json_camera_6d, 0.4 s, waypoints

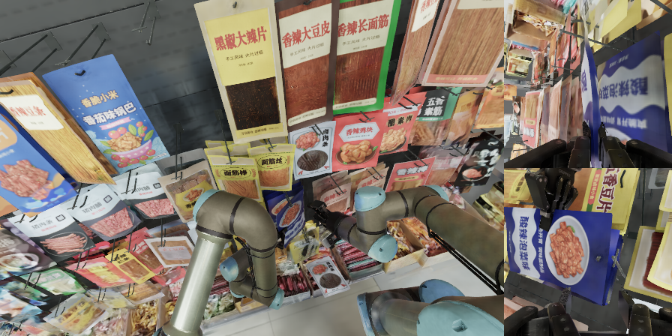R 229 158 954, -40 -18 90, -52 -77 -38, 55. L 138 264 1110, 73 -37 57, -68 -40 61, 9. Camera 1800, -17 -69 -70
{"right": {"position": [0.229, 0.158, 0.954], "rotation": [-0.758, 0.615, -0.216, -0.515, -0.768, -0.380], "gripper": 0.055}, "left": {"position": [0.138, 0.264, 1.110], "rotation": [-0.003, 0.837, 0.548, -0.681, -0.402, 0.612], "gripper": 0.009}}

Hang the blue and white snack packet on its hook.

{"right": {"position": [0.229, 0.158, 0.954], "rotation": [-0.758, 0.615, -0.216, -0.516, -0.769, -0.379], "gripper": 0.054}, "left": {"position": [0.135, 0.260, 1.114], "rotation": [-0.006, 0.827, 0.562, -0.693, -0.409, 0.594], "gripper": 0.000}}
